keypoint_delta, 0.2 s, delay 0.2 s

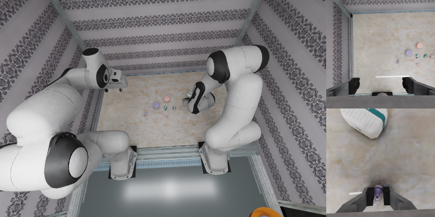R 211 964 554, 0 100 0, 100 0 -1, 15. L -336 653 508, -1 100 2, 100 1 3, 78. Camera 981, -4 87 49, 100 5 0

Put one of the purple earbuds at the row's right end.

R500497499486501499514501499
